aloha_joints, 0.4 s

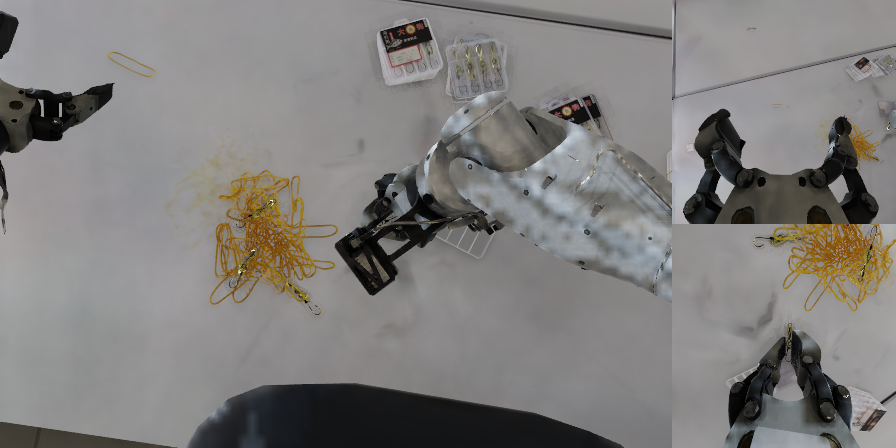R joints -7 -68 -20 -74 -79 -52 -5, 378 -13 36, -19 40 -90, 69 70 16, 7. L joints 87 -75 -112 -119 56 -24 -64, 462 342 228, 81 -23 -54, -26 -97 1, 120. Camera 189 15 1028, 18 3 -98, 14 -99 0
[1.524, -1.315, -1.960, -2.069, 0.980, -0.423, -1.111, 1.00, -0.124, -1.184, -0.357, -1.294, -1.371, -0.902, -0.087, 0.06]

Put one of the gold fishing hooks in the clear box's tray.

[1.524, -1.315, -1.960, -2.069, 0.980, -0.423, -1.111, 1.00, 0.132, -1.312, -0.871, -1.074, -1.920, -0.681, -0.927, 0.00]
